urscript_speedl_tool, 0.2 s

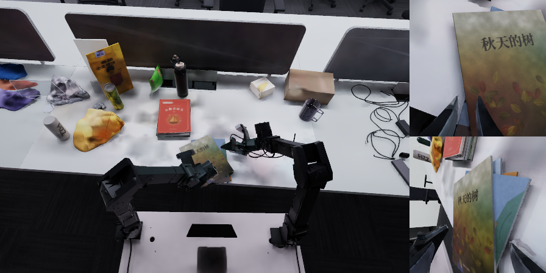R 113 909 515, -85 51 12, 52 81 27, 88. L -48 930 424, -8 77 63, 94 -15 30, 22. Camera 978, 1 84 54, 100 -1 0

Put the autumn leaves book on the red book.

speedl(in_tool([0.002, 0.000, 0.002, 0.00, 0.00, 0.00]), a=5) # right
rq_move(0) # right
speedl(in_tool([0.000, 0.002, 0.001, -0.01, 0.00, -0.01]), a=5) # left
rq_move(192) # left
